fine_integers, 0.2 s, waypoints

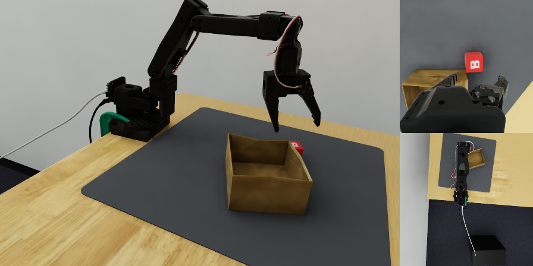R 262 -10 70, 9 0 -100, 94 33 8, 57. Camera 279 -498 275, -29 85 -44, 94 35 5
26208,-969,7047,17709,25043,740,5690

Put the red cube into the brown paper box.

26630,-385,6447,17614,25326,573,5577
